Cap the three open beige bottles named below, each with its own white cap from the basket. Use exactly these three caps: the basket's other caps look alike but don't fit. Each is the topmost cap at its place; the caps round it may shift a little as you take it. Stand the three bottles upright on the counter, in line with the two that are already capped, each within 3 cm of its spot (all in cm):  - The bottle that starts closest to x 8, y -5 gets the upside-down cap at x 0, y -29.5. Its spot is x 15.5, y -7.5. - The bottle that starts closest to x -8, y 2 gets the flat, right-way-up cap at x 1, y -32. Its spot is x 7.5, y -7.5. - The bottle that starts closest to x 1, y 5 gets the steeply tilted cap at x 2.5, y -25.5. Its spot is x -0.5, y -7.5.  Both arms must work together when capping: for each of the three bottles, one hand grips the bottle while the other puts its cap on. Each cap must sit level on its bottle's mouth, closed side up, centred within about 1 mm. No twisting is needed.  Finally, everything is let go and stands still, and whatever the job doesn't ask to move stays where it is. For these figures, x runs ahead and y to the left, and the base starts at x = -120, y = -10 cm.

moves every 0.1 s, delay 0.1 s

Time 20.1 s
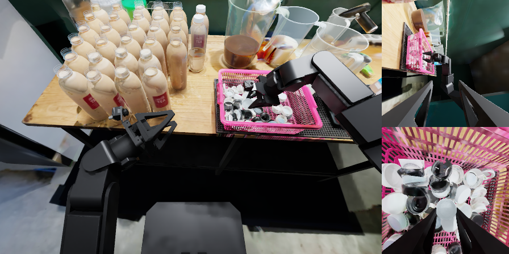C560 R559615344463591516493480598037e618565276 L495576302581492558498401489052e444606202

R509446499504503518490e530475486 L507495502496507491500
R513446496505505519490 L507496503495507491500e500503512
R503451491503504521490 L507494503495507490500e500503513
R489458483503503522490 L509495503496508491500
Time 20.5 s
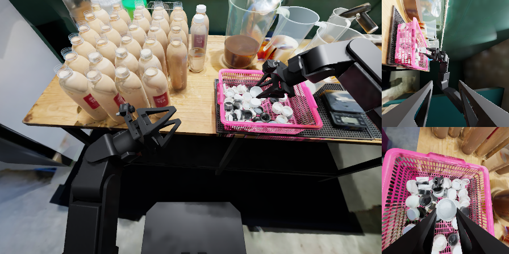C560 R561596343442579520503477597037e626559271 L497573303585484550484401496052e444607206

R483469475502503522490 L509496503496508491500
R474476464502502522490 L509496503495508490500
R468477462502503522490 L509496502495507490500
R463477458503502522490 L510495503495507489500
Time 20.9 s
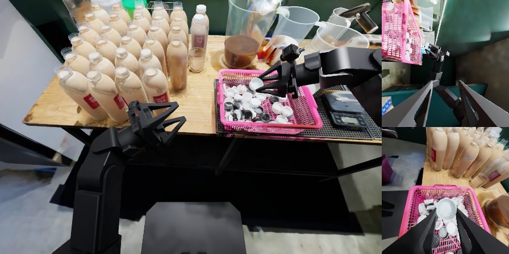C560 R553584336421555528519479596037e630562261 L499571304588476541472404504052e445608211

R462476457503501522490 L510494502495508489500
R460475457503501524490 L510494503495508490500
R456473457503501525490 L509494503495507490500
R454474456503501525490 L509495503495506491500
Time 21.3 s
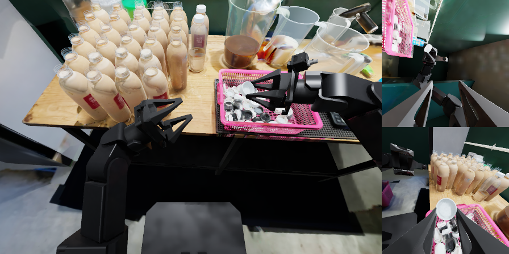C560 R540576323410528534531484594037e628573247 L502569304588466533460410515052e448609215

R456473457504501525490 L508496503496506492500
R459474462503502524490 L506496502498504494500
R460474467503502524490 L505498502498503495500e519502503
R465477481503502520490 L504499500498502497500e519502500
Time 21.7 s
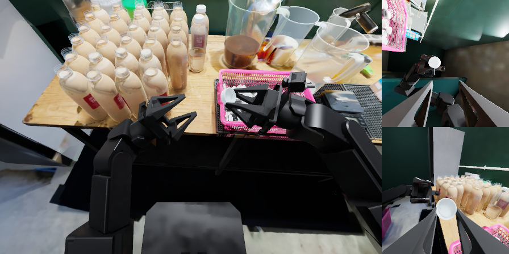C560 R524568310408496539539493592037e616588236 L504567304587460528453414522052e451609218

R471482493502502517490 L502499503
R480488500502502512490 L501499501
R485493502500501509490
R492500501499500504490
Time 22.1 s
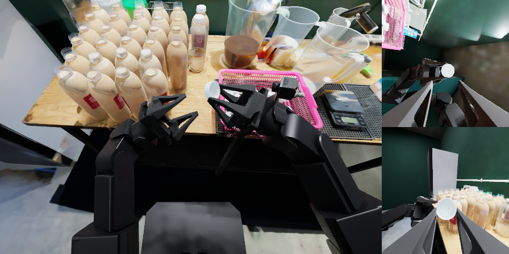C560 R515560308412476541543498590037e603598233 L505567305586458528452416524052e455609218

R496503500
R499502500 L502499500
hold
hold
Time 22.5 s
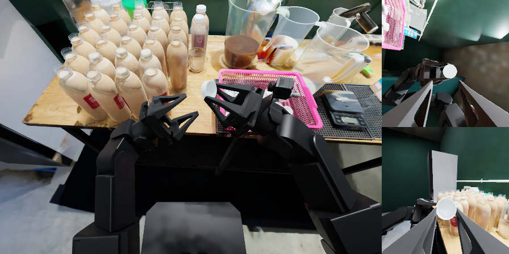C560 R513560308413474541543500590037e601599233 L505567305586458528452416524052e455609218

hold
hold
hold
hold
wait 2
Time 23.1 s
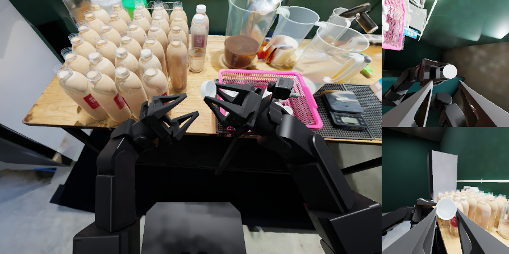C560 R513560308413474541543500590037e601599233 L505567305586458528451416524052e455609218

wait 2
L501494502
L502489504
L508485504502499499500
L512487503503499499500
L514491501
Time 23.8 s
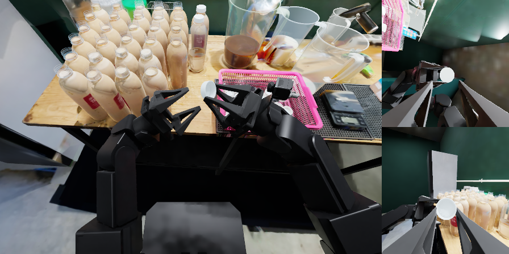C560 R513561308413474542543500590037e601599233 L507564307586458529451416524052e457610221

L508494500
L506495500
L507495500
L508494500
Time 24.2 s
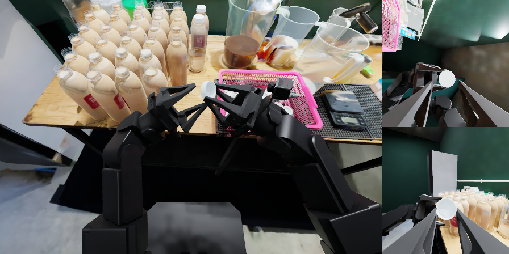C560 R513561308413474542543500590037e601599233 L510562308586458529451416523052e459610223

L507494500
L507495500
L508495500
L506495499
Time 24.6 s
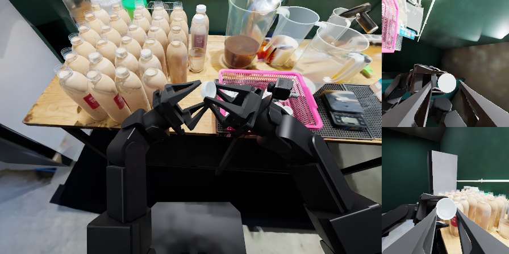C560 R513561308413474542543500590037e601599233 L513561309586458529451416523052e461610224

L503497499
L501498498
L501499498501500499473e495501499
L501499498501500499473e495501499
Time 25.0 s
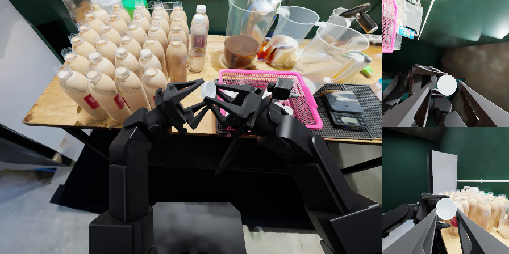C560 R513561308413474542543500590037e601599233 L514560309586457529450416523046e462610225

L501501497500501500485
L501502498499501500488
L501501498500501500488
L501501498500501500488
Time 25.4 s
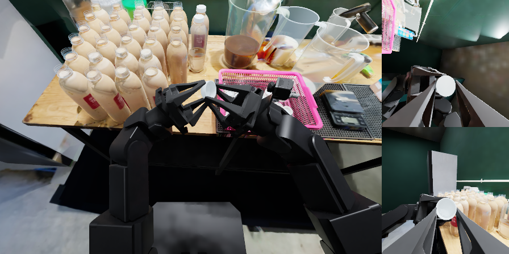C560 R513561308413474542543500590037e601599233 L514559309585457530450416522038e462610225

L501501498
L501501498
L501501498
L501501498
hold
R500500500500500500526
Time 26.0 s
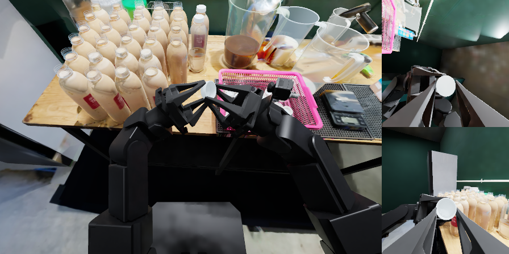C560 R513561308413474542543500590037e601599233 L514559309585457529450416522038e461610225

R500500500500500500526
R500500500500500500519
L495501504
L496501503
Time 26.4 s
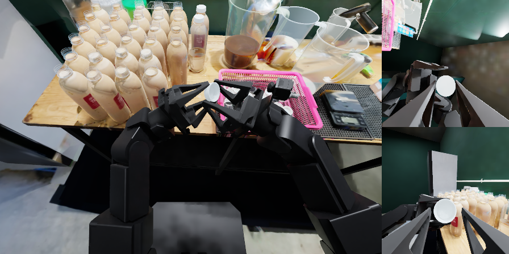C560 R513561308413474541543500590061e601599233 L516559308586457527450416523038e461610225

L496501503
L497500502
R509502495500500500530
R519505491500500500530
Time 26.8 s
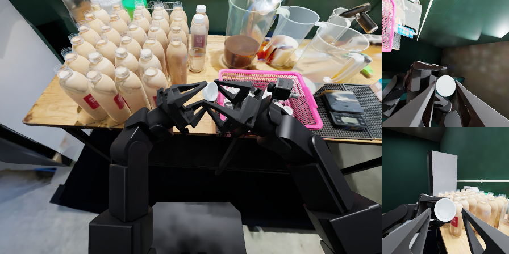C560 R513561308413474541543500590067e601599232 L515559308586457528450416523038e461610225

R524513496499502498518 L499499501503498506490
R526516504498504496500 L498497502507497511490
R515514519498505496500 L496493501511496517490
R506517531497506495500 L497489502514496521490
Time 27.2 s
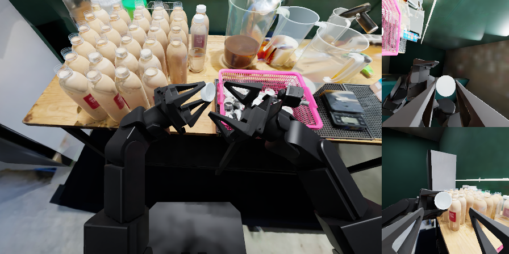C560 R519564307413475543545500589090e604597229 L513560309589464530458411517038e457610227

R501516537497506496500 L497485500516497522490e458494533
R497510539498506496500 L498486500516496522490e458491535
R494511538498506496500 L498488499516496522490
R494512536498505497500 L498487498515497521490
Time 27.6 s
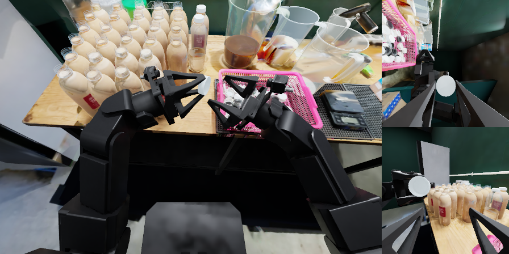C560 R520570320416483552553501585090e602598235 L511557311594487533488401497038e443607238

R496512537497505497500 L497487500515497522490
R496513537497506496500 L497487502516497522490
R495512537497506496500 L497488504516497522490
R494512536497505497500 L496490506515497522490
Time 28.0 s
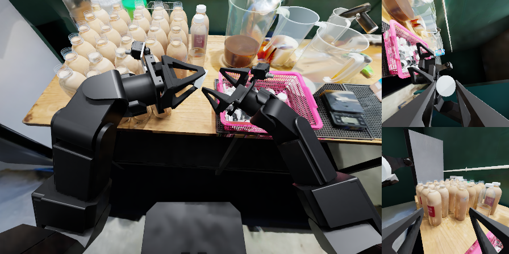C560 R518574334420489559559501581090e597599244 L509554312592510539519404479038e430600253

R494511537498505496500 L495491511515497522490
R495512538497506496500 L494492514515496522490
R493511537497505497500 L494495519514496522490
R491512536498505497500 L493496522514497523490
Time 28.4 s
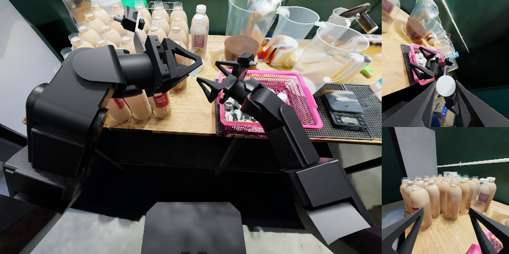C560 R516579348424495565565501576090e591599252 L507551318583528549549420464038e419586270

R490511533498504497500 L490500532513496523490
R489510529498503498500 L488503540512495523490e484458530
R486508525 L486507546511493523490e488461525
R484507523 L487507546511493523490
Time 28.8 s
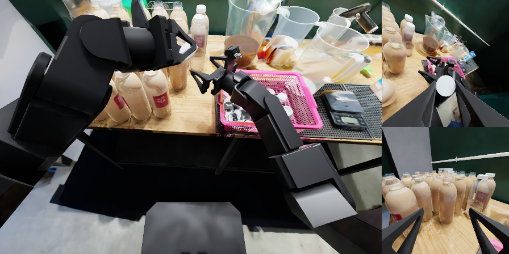C560 R512583359428499569569500572090e585598261 L503549329569539561571448453038e411569283

R484506520 L484506548512493524490
R486506518 L483506548511493524490
R490504513 L484507543510493521490
R493503509 L486506538508494518490
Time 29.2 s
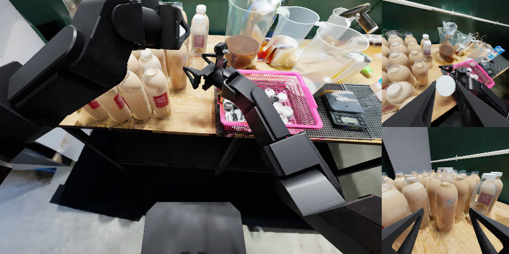C560 R506585366428500569569501572090e581596267 L499549346550545574586481453038e408555291

R497501506 L488506529506495513490
R499500504 L490504523504496509490e501492505
R500498503 L492503513502497505490e500498501
R500498502 L495503508
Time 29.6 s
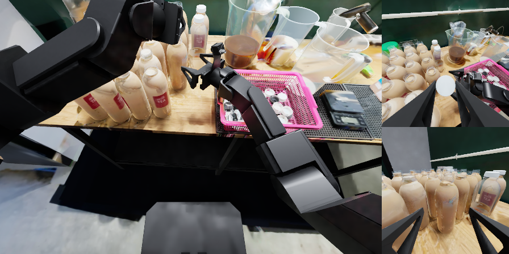C560 R505586367428500569569501572090e579596269 L496550354540546579590498455038e409549295

R500498502 L498501504
R500498502 L498501504
R500498502 L498501504
L498501504
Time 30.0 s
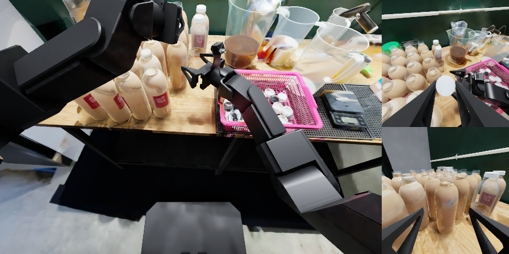C560 R505586367428500569569501572090e579596269 L495550355540546580590499456038e409549295

L498501503
L499500502
hold
hold
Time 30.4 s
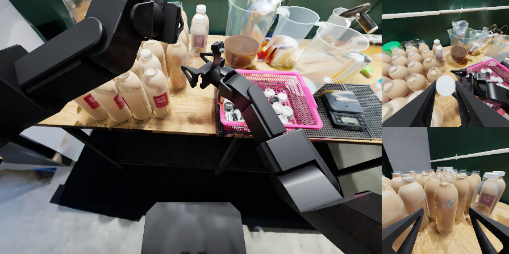C560 R505586368428500569569500572090e579595270 L495550356539546580590500457038e409549295

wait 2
R489502510
R478503521
R475503522
R476504521
R478510523
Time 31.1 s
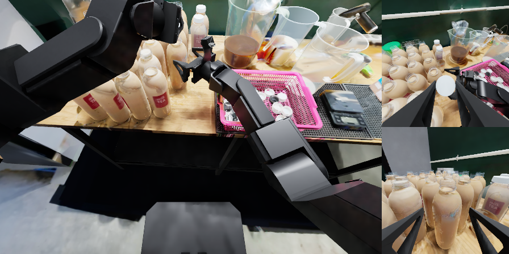C560 R497585374428498569569500572090e573592276 L495550356539546580590500457038e409549295

R481510520497501499500
R485506514
R495505506
R501506503
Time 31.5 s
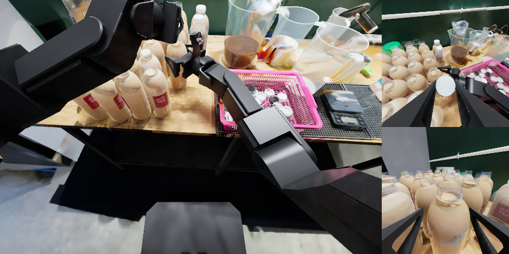C560 R490586381428500569569501572090e567588283 L495550356538546580590500457038e409549295

R502504501
R502502501
R501502500
hold
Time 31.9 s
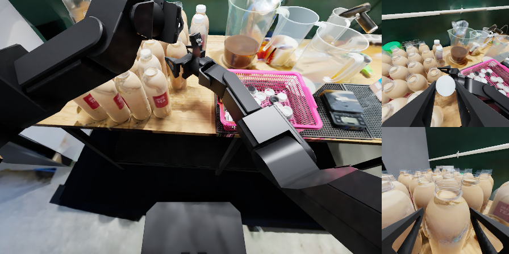C560 R490588381428501570570501572090e567588283 L495550356538546580590500457038e409549295

R501500500500500500460
R501500500500500500460
R501500500500500500473
R501500500500500500479
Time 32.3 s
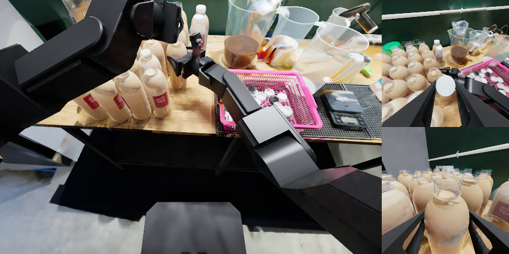C560 R490588381429500570570501571071e567588283 L495550356538546580590500457038e409549295

R501500500500500500479
R501500500500500500479
R501489500
R501478500
R514479500501502501490
R526479498503504503490
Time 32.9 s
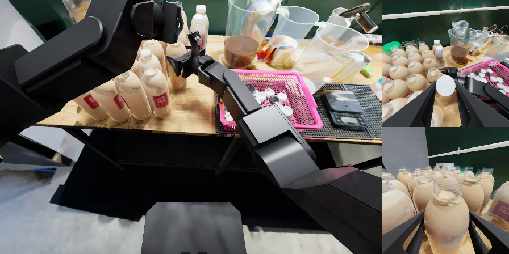C560 R490588381428506570570500572071e567588283 L495550356538546580590500457038e409549295

R536478499504506503490
R542476503505507503490e525504490
R539476510505508503490 L506507512
R533477515505507502490 L512514524
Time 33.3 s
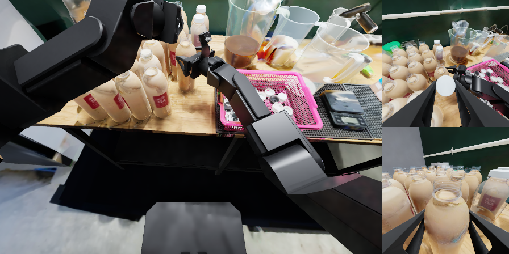C560 R501588381434506574575501566071e572590279 L495551357538546580590500457038e409549295

R518477511505504503490 L510515521
R512479518505504503490 L511517520
R511480528505505502490 L513518525
R511481527504505501490 L510517520
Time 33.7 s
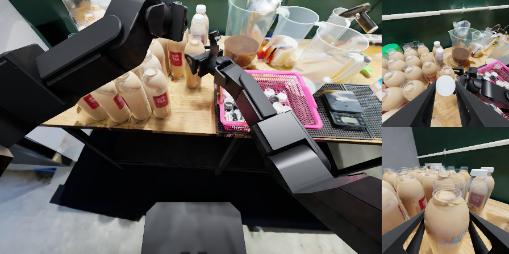C560 R507588385438505578578501562071e575589279 L498554365538545581590501457038e413550297

R505484516503503502490 L511518520
R498488505504500503490 L513518524498501500490
R496488503504500503490 L511517520
R496492502 L508513518
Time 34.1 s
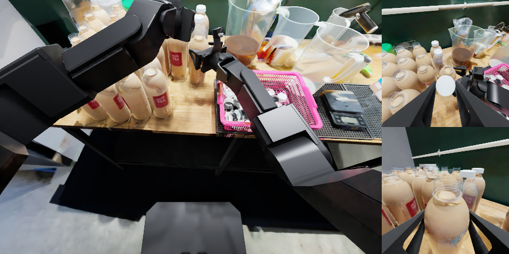C560 R511588390441504581581501559071e575587282 L503560374538546580590501457038e419552300

R496496502 L509510518
R496497502 L508509514
R496500502 L508508511
R496500501 L507508511e511506503
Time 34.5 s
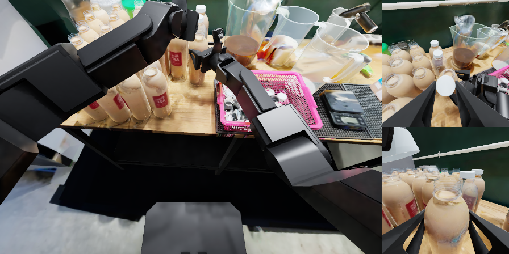C560 R510588390441501581581501559071e575587283 L505564380538547580590501457038e424552302

R496502501 L508508512e513506503
R497502502 L506506507
R497502502 L503507505
R498502502 L503507505
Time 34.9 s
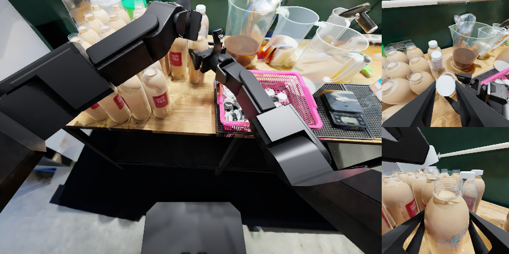C560 R510588390441500581581501559071e574587283 L507566384538547580590501457038e427553303

R498502501 L506507505
R498502501 L506506505
R498502501 L506506505
R498502500 L505505506
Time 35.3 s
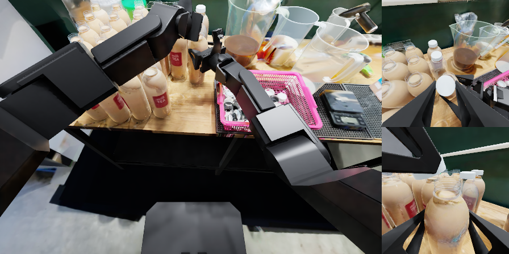C560 R510587390441500581581500559071e574587283 L508567386538547580590501457038e428553304

R498502499 L504503504
R499502499 L503501501
R499502499 L503499500
R499502499 L503499499
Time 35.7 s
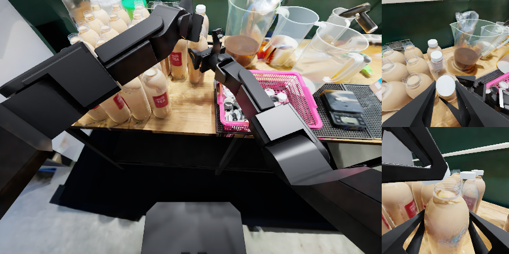C560 R510587391442500581581501558071e574587283 L509569387537547580590501457038e430553304

L503499499
L503499499
L503499499
L502499499
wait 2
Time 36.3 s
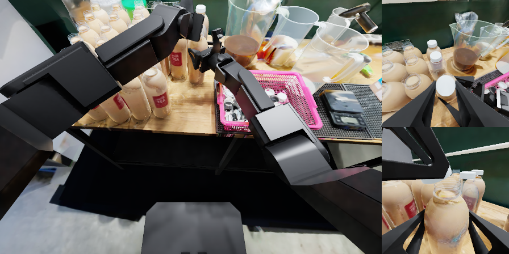C560 R510587391442500581581501558071e574587283 L509568387538547580590500457038e430554304

hold
L503504499505501496490
L505507498510501491490
L501519496505500494490
L500533491
L501521496
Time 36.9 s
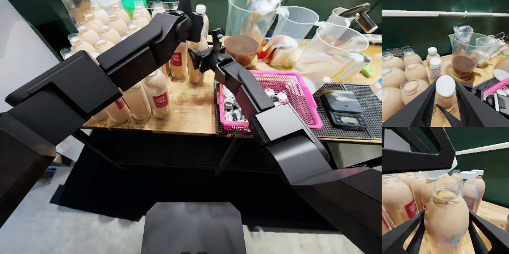C560 R510587391442500581581501558071e574587283 L510567388542535584590497456038e430557302

L501512500
L502512502497500502490
L502512504495500503490
L502510506490500506490
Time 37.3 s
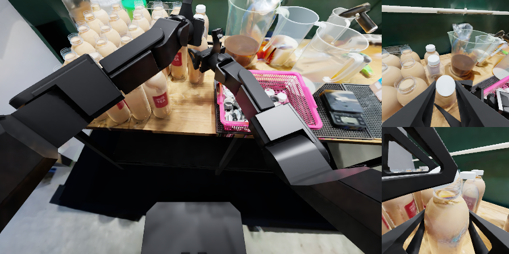C560 R510587391442500581581501558071e574587283 L511570388543536583590496456038e431558302

L503510506485500508490
L503511506484500509490
L502510505484500509490
L501511504485500509490
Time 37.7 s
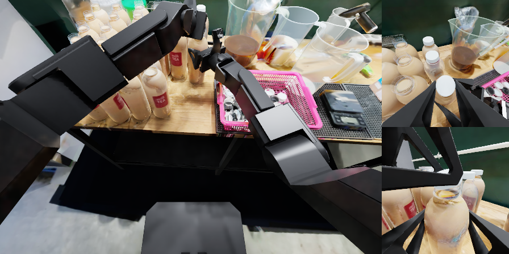C560 R510587391442500581581501558071e574587283 L512571390539555574590495456038e434551306

L500510503486499509490
L499510501490499506490
L499509499494499504490
L498511498497500503490
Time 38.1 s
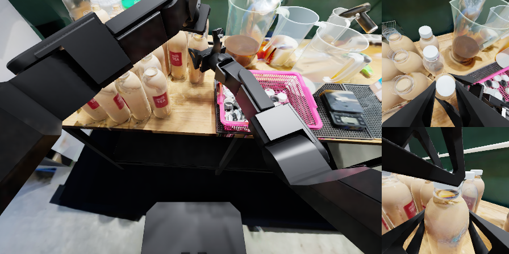C560 R510587391442500582582501558071e574587283 L512571390534569564590496457038e438545310

L498512498498500502490
R500500500500495499490 L498512498498508502490
R500500500500490499490 L498511498498516502490
R499500500500485499490 L497510500499521502490e490497498
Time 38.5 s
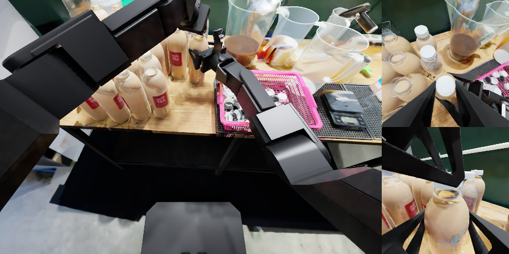C560 R510588391439499579579501561071e575586284 L513572390539570560586496449038e437543310

R500502501499483499490 L498510500499524502490e494494500
R500503502499483498490 L498508501498525500490
R500502503499484498490 L498507501499525501490
R501503504499485498490 L497507502499523502490
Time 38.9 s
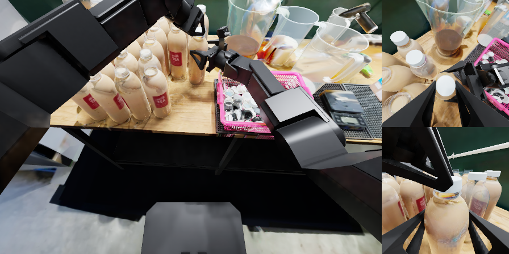C560 R509587389421499562562501579071e579576292 L513573389558570541560497420038e435539310

R503502504499486498490 L500506503498523502490
R504501507499490498490 L502505504498518502490
R504500508499493498490 L501505506499512502490
R500500506499496498490 L498505505499506502490
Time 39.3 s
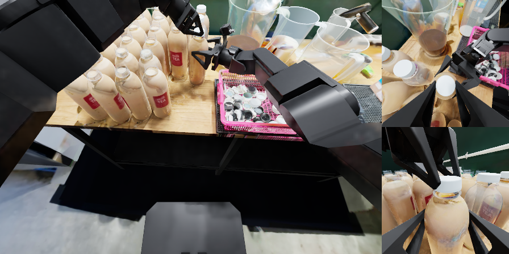C560 R510587388410498544544501590071e579563302 L513573388569570520531497405038e444529314

R499500506 L497504505498499502490
R500501504 L498505501e500503500
R499499503 L499505499
R499500502 L499504499
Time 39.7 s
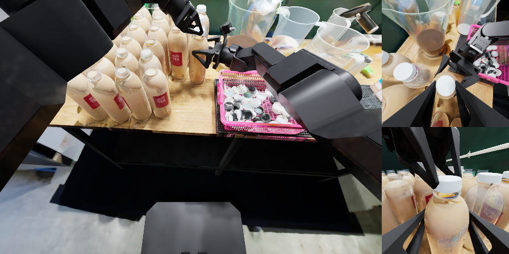C560 R510587389409500542542502591071e576557305 L513573389568571517528496404038e451525316

R499499502 L499503499
R499499502 L499502500
hold
hold
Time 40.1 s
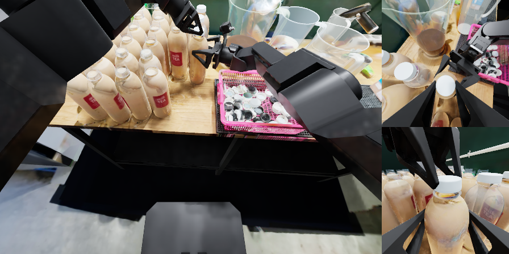C560 R510587390409500542542501591071e576556306 L513573389568572517528497404038e451525316

L499502500
hold
hold
hold
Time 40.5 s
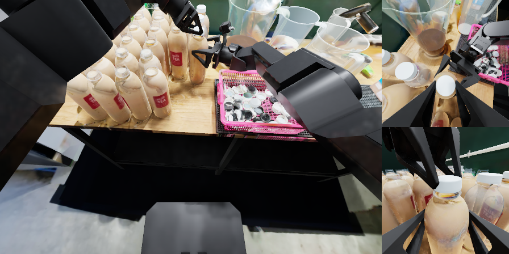C560 R509587390409500542542501591071e576556306 L513573390568572518529497404038e451525316

hold
R500500500500500501518 L500501499500500500521
R500500500500500501518 L501501499500500500521
R500500500500500500515 L501502499500501500516
R502500500 L496505501
